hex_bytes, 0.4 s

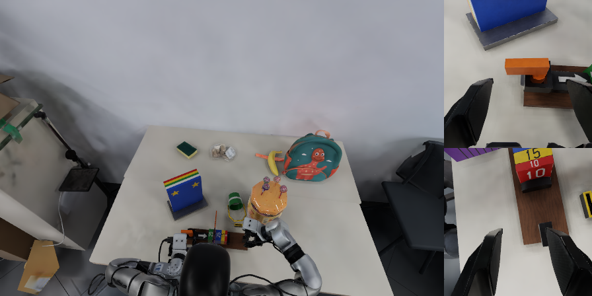R 122 941 303, -59 81 0, 25 19 95, 37. L -126 954 311, 6 53 85, 100 -3 -6, 67. Camera 1030, 2 77 64, 100 -3 0

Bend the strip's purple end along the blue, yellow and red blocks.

78084A85D7E070B6DD8B0800800800800800800299
